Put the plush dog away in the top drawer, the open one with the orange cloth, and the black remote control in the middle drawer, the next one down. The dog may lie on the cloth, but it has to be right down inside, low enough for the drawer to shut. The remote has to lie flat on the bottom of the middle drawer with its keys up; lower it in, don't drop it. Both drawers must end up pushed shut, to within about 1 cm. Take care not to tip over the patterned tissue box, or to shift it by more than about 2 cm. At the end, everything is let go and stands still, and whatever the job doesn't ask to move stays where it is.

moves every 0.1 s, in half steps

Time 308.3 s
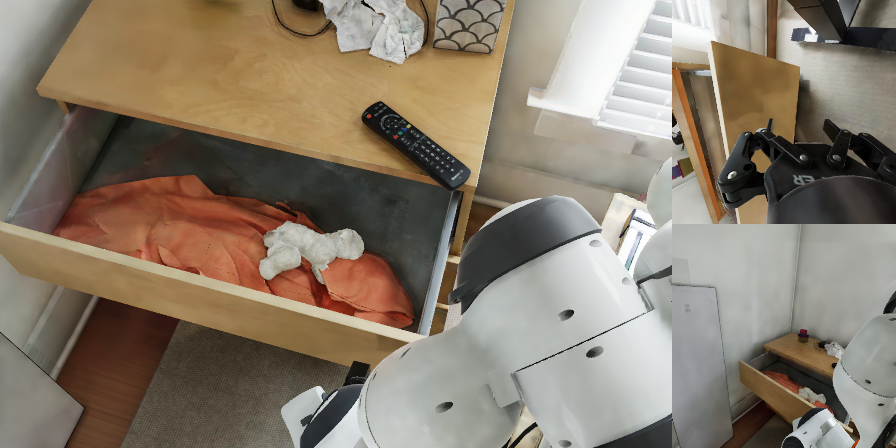C560 R513778333522574563482567428088e546621295

R480604511517498505500
R483610515520498504500
R482590512517498505500
R485588526517498505500
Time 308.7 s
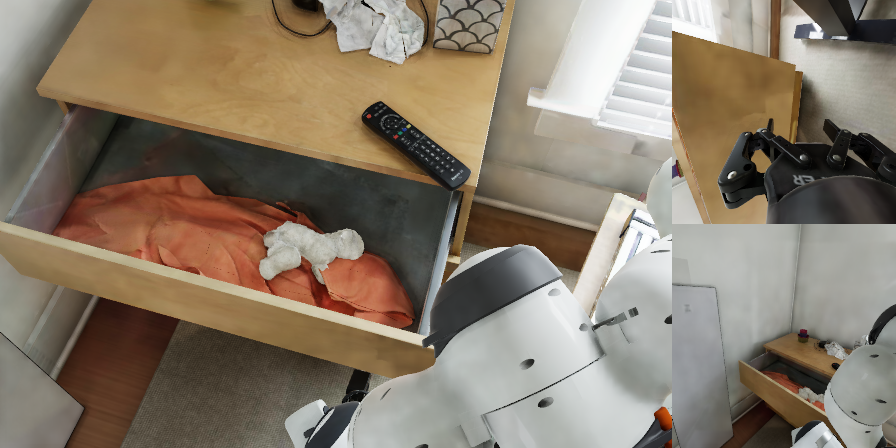C560 R514790336522570568484571432088e543633292

R490586541519500506500
R489570539517500505500
R489562549515500506500
R490554558515498506500
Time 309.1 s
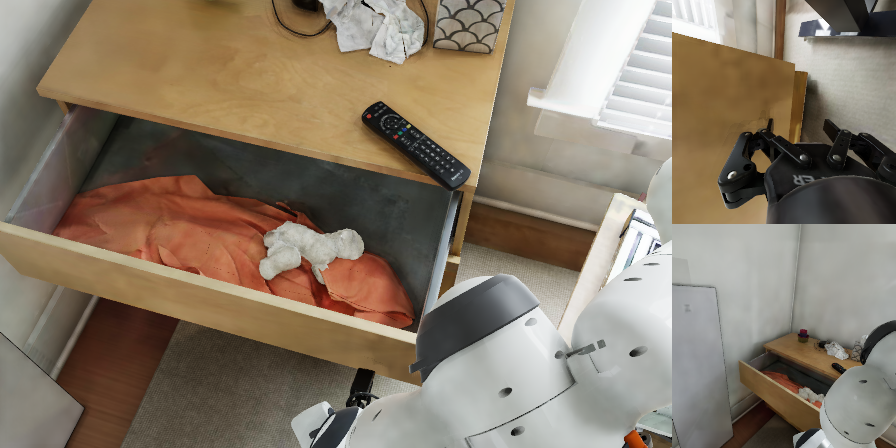C560 R517797341524566572485575436088e542643291

R492546572515498506500
R494544584515498506500
R495536593517498507500
R501530610517496505500
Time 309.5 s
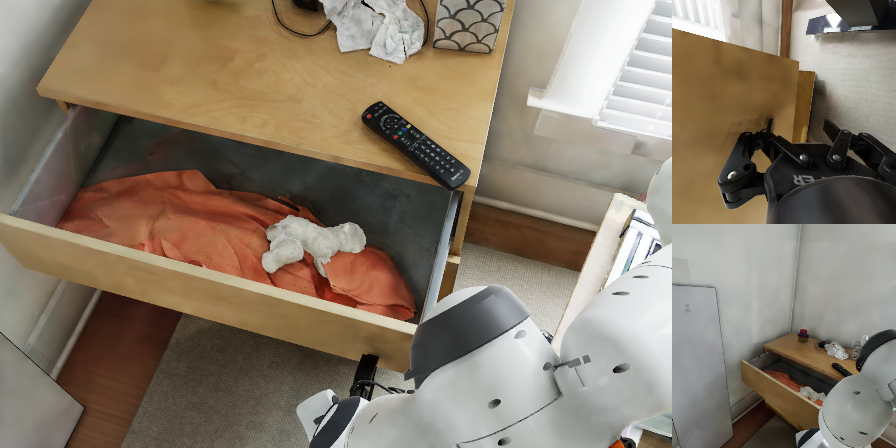C560 R519800350525561575486579440088e541648291

R503524622518496503500
R499524605516496504500
R499522605515496506500
R499520605515496506500
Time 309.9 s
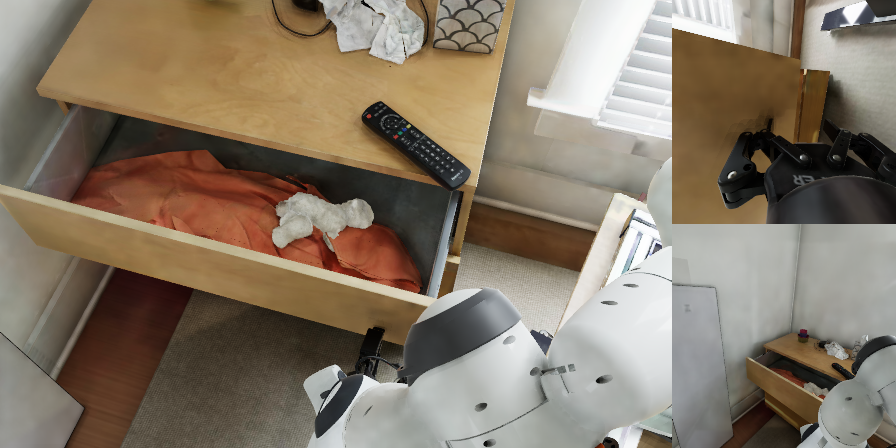C560 R522801363526555579487583446088e540653292

R499518610515494506500
R496518595513494505500
R498516601513494505500
R499516605513494505500
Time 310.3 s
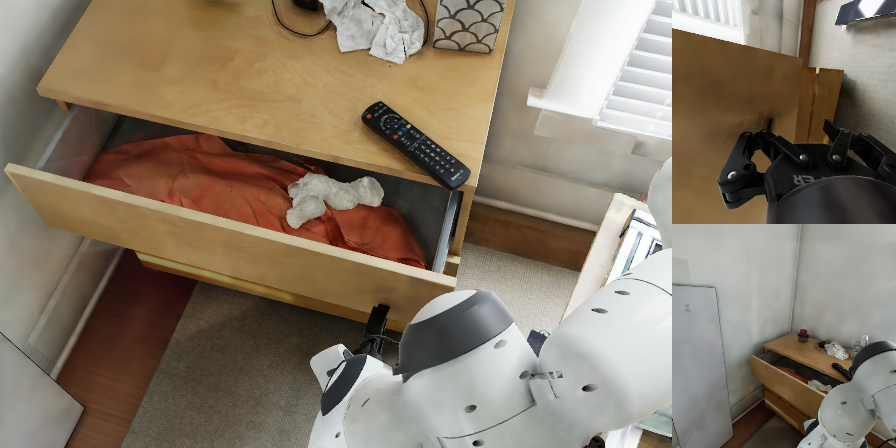C560 R525801375527550582488586451088e539657294

R500516612516494504500
R497514600513494505500
R497514604514494503500e489552532
R496514606516494504500e490554537
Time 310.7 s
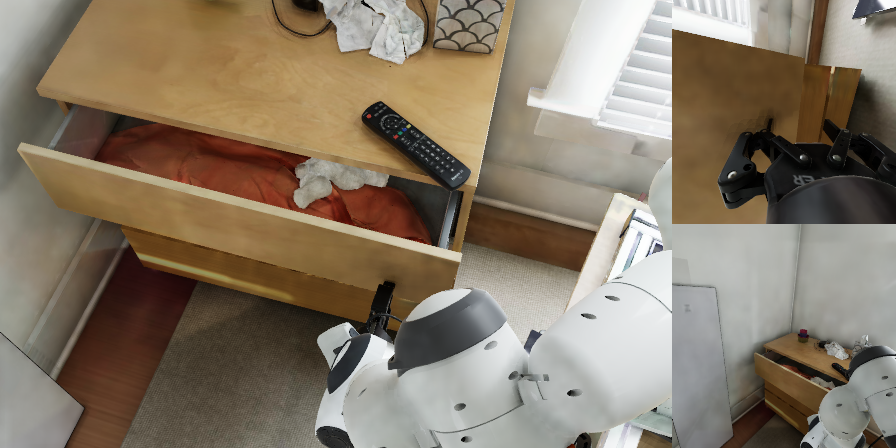C560 R528801387528545585490589456088e538662297

R498516613516494504500
R492516600513494505500
R494514605516494504500
R493514603516492504500
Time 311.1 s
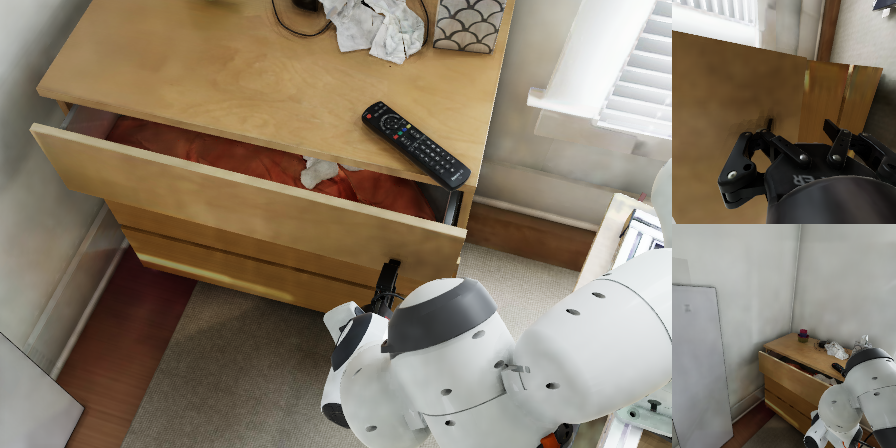C560 R531800399529540587491592461088e536666302

R491516598513492505500e493552545
R489516591513492505500e491546548
R484516571509494506500
R484514562507494505500
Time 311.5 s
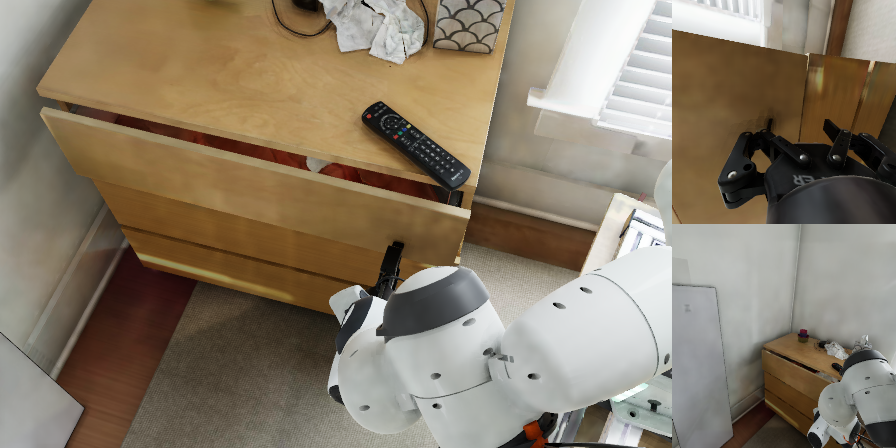C560 R533801408529536589492593464088e535669306

R482514555507494505500
R482512551506492507500e494524536
R483514547506492507500e494522536
R482512540506494507500
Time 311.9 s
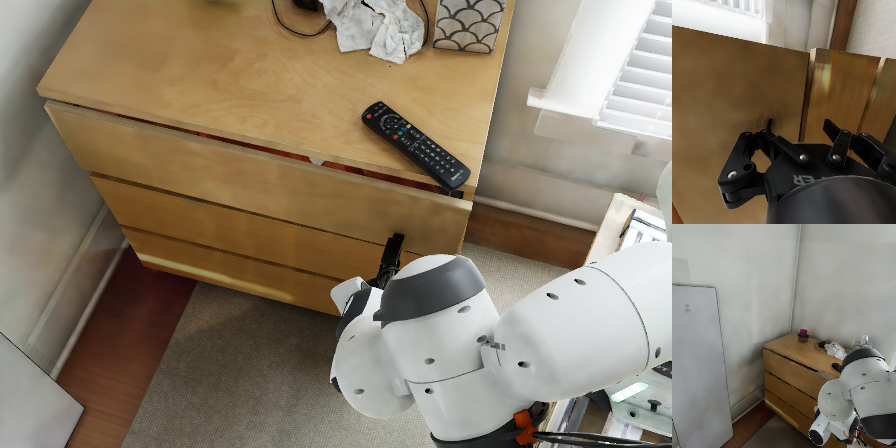C560 R534801412528535589493593465088e534670310

R485512537504496506500
R486512535504496506500
R486512535504494506500e493514538
R485512537504494506500e493512540
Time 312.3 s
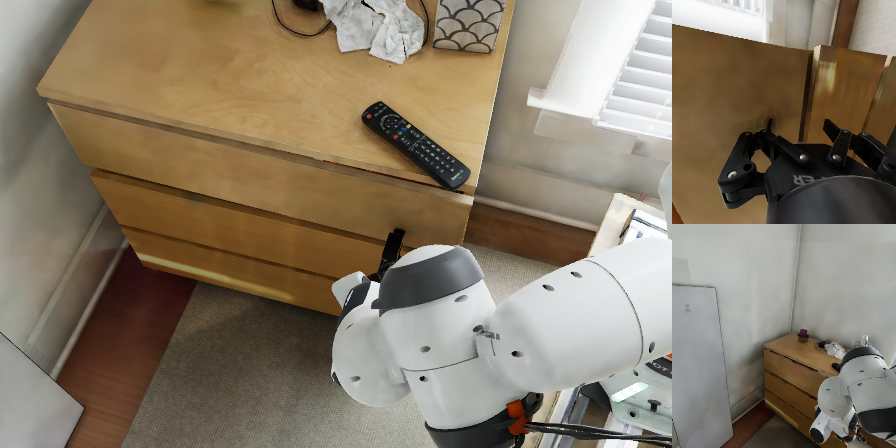C560 R534801415528535590493594466088e533670312

R487512533504496506500
R487512527504498506500
R486508524504498506500
R488508525502498505500
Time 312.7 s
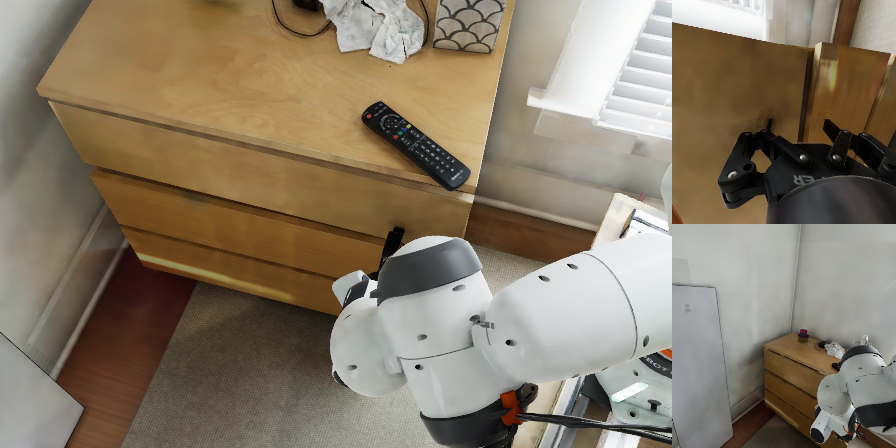C560 R534802416527535590493594466088e533670315

R488508523502496505500
R488508523502496505500
R488506523
R494506521
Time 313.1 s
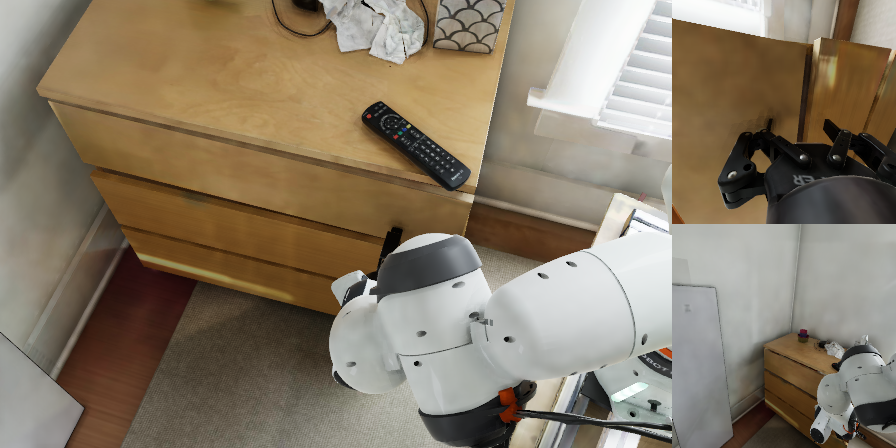C560 R533802416526535590491594466088e533670315

R496504522
R498502521
R501502520
R503502520
R503500519
R503500519
R503500519
R503500519
R503500519
R503500519
R503500519
R498502495
R492504471
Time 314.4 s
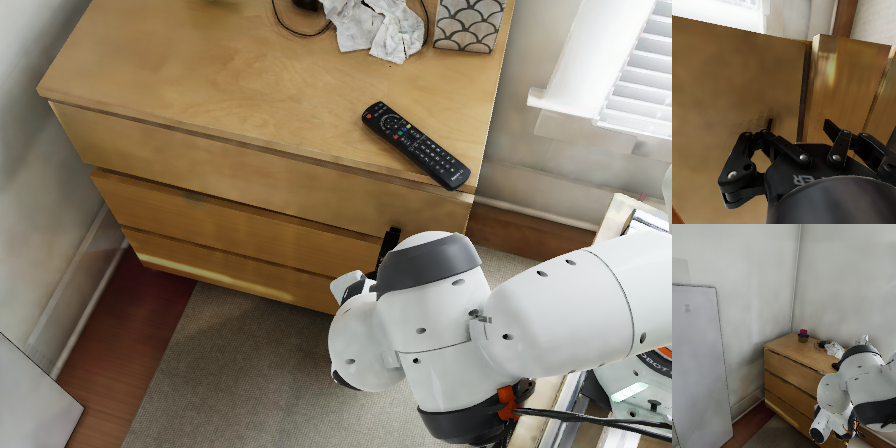C560 R532802416525535590490594466088e533670316

R491528464
R487548456e505530509
R489552457e503530514
R493558465
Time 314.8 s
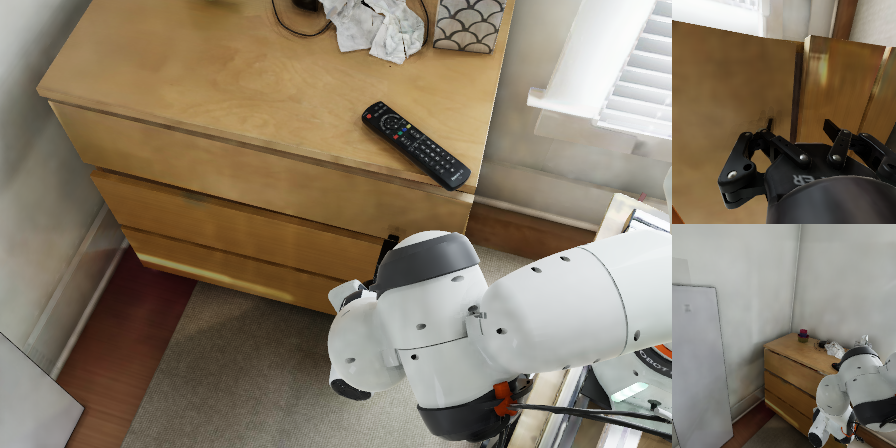C560 R531806414526534590491594467088e533673318

R493556474
R492554477
R492552477e507536520
R493544475e504528521
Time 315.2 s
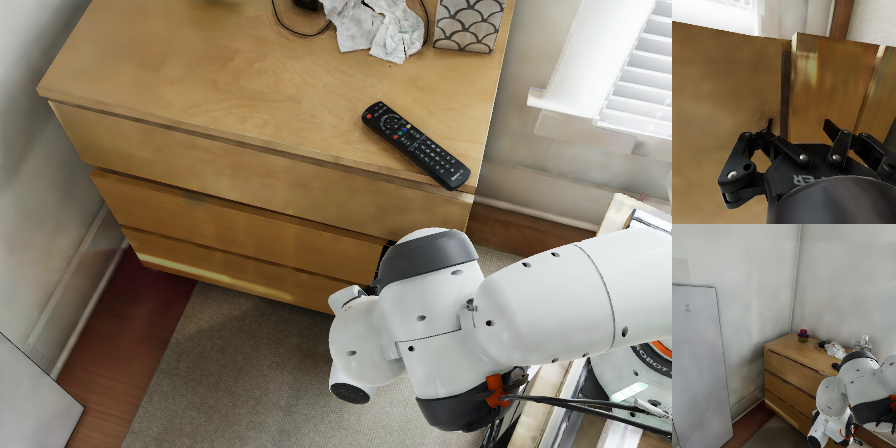C560 R532812414526534591491594467088e533677321

R494538478
R494530483
R494526487
R494524487e503514519
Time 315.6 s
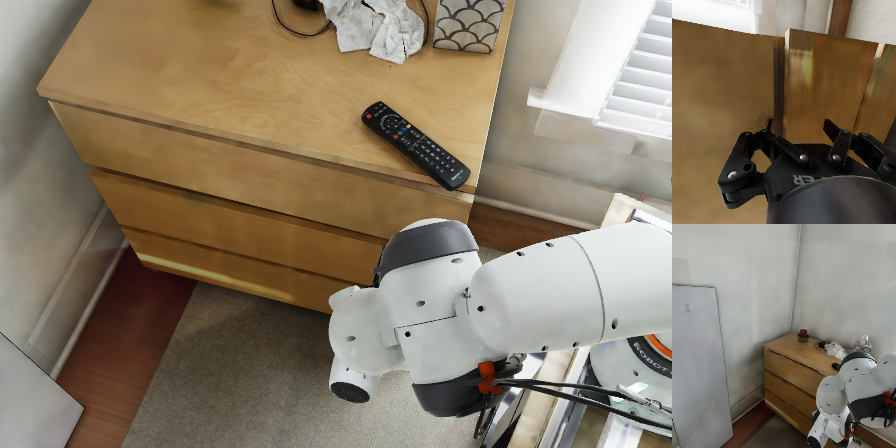C560 R532815416526534590491594467088e533679325

R497524486e503512520
R497522481
R496518477
R494514472
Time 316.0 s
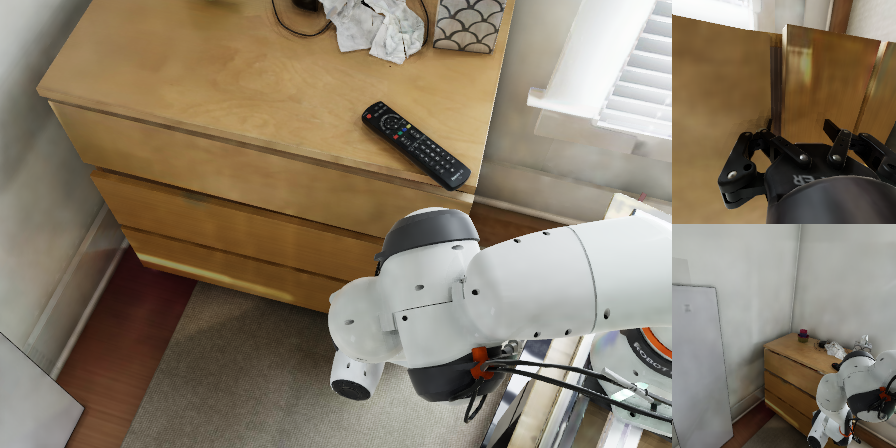C560 R532816417526534590491594467088e533680329

R494512472
R496512473
R496512473
R497510475
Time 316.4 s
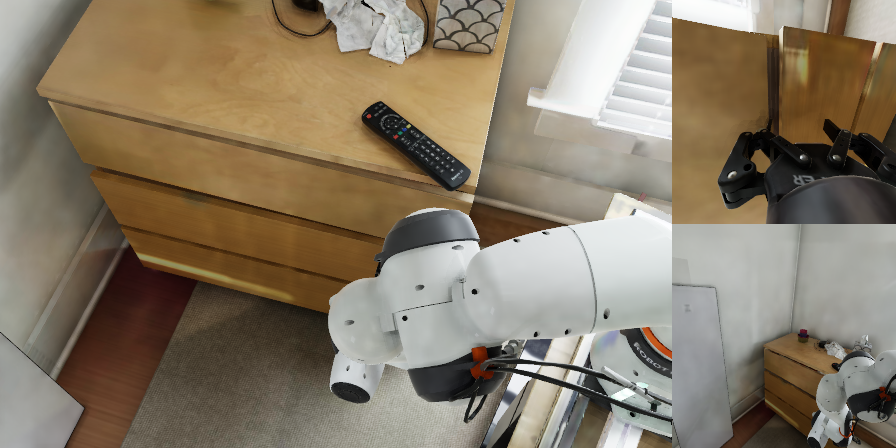C560 R532817415526535590491594467088e533680329

R497506481
R497500490
R497498497
hold
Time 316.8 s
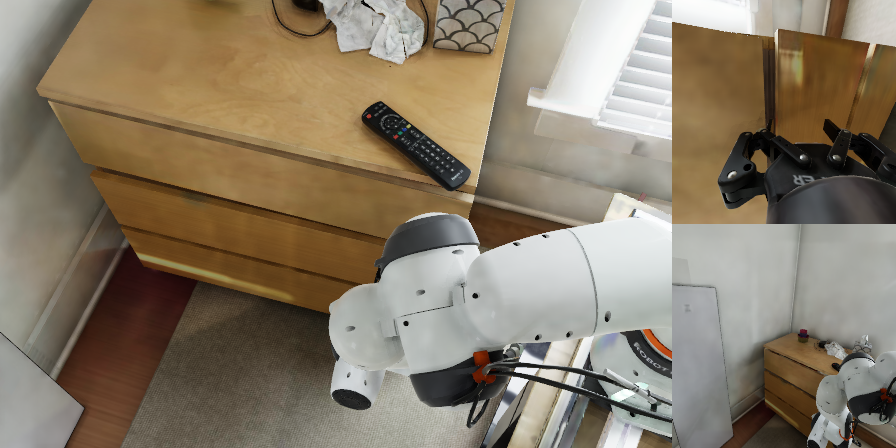C560 R531818413525535590491594466088e534680328

hold
R501498503
hold
hold
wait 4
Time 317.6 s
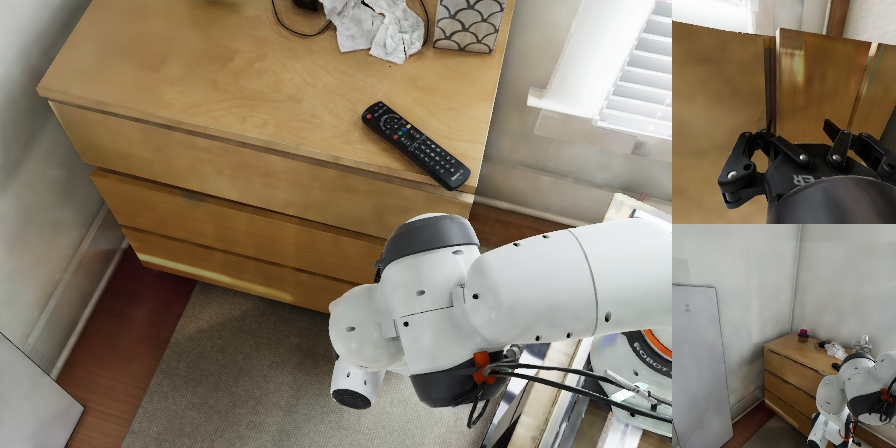C560 R531817414525534591491594467088e534680328

R503502508
R505504515
R506508522
R507512526e501506535
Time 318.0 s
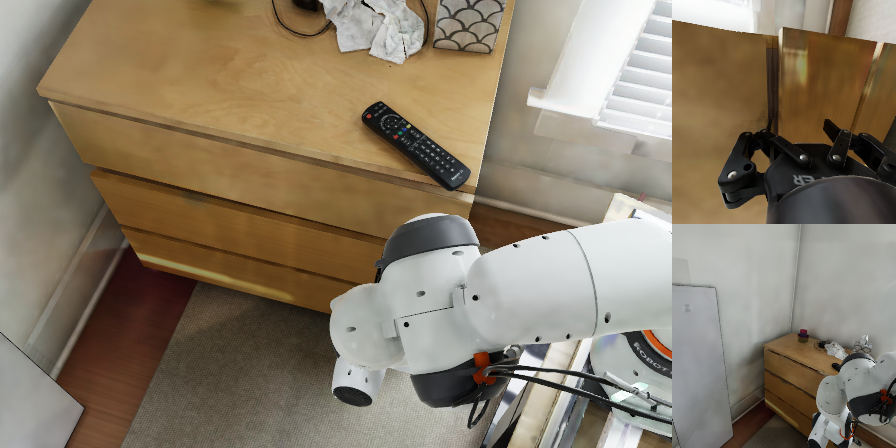C560 R532817416525533591491594468088e534681328

R506516528e502508544
R505518530
R505518530
R506516533
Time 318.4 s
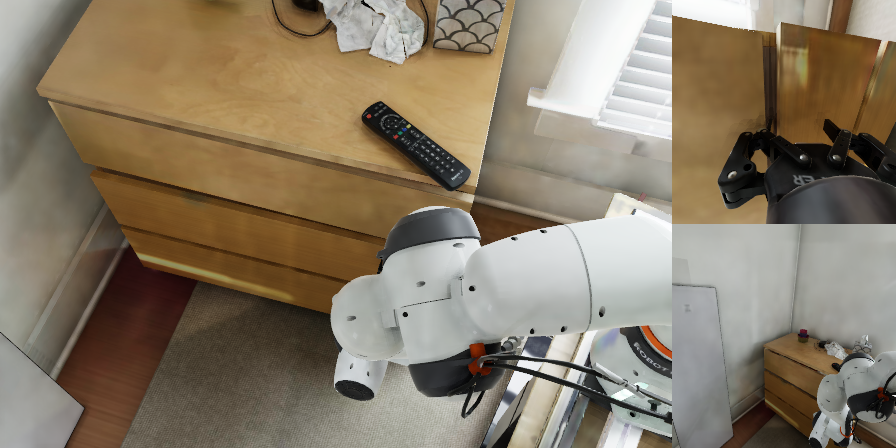C560 R533819418525534591491594467088e534682331

R505516530e504508553
R504516527e504508553
R504516523
R500518515
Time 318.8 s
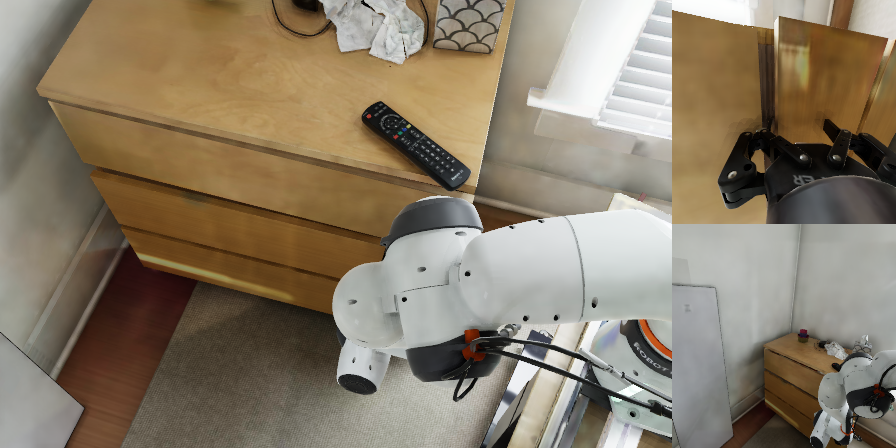C560 R534821421525534591491594467088e535683335

R495518507
R493522501
R494522500e508512540
R494524498e508512544
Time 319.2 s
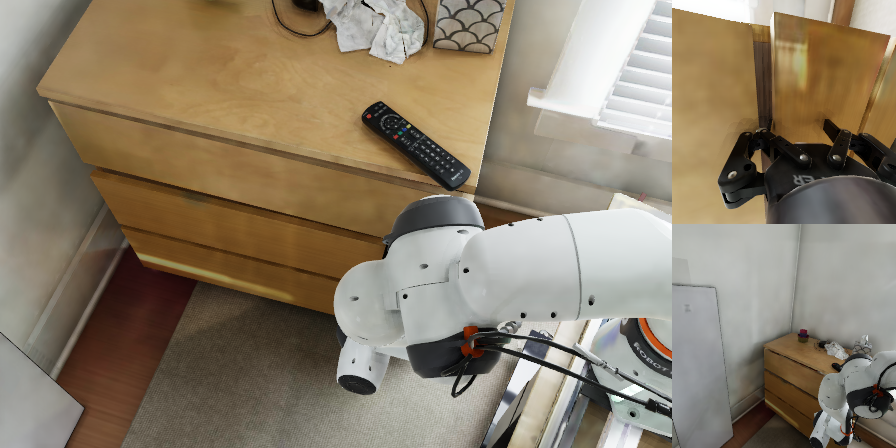C560 R534822422525533591492595468088e535685337

R493524486
R489524474492502503500
R484524455488502504500
R479524435483500506500
